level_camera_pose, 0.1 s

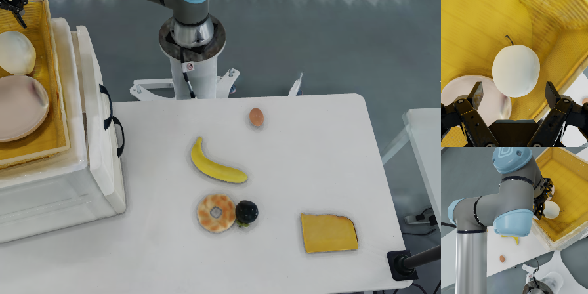R -413 562 525, 0 100 0, 67 0 74, 84. Camera 999, 2 89 45, 100 -3 0
R397641381500600500567500574084

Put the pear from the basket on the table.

R397642381500600500567500574085
